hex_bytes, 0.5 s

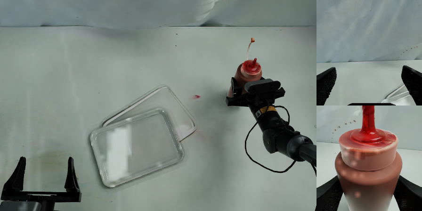R 256 759 416, -17 34 93, 98 0 18, 69. L -254 644 142, 2 0 100, 100 3 -2, 99. Camera 893, -1 92 40, 100 1 0

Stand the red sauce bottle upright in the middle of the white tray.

7FD7FC807803800809B7180080080080080080001B
